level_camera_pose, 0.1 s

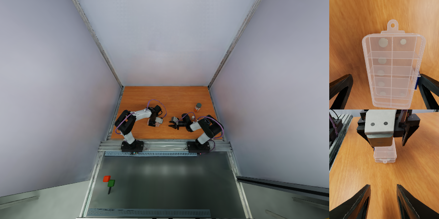R 51 906 362, -90 41 15, 17 1 99, 36. L -110 934 400, 2 100 8, -20 8 -98, 92. Camera 967, 0 86 50, 100 0 0
R513727340410541515517501599036 L473734350502600508480508402092

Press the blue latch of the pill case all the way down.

L471737348499600504481504402092
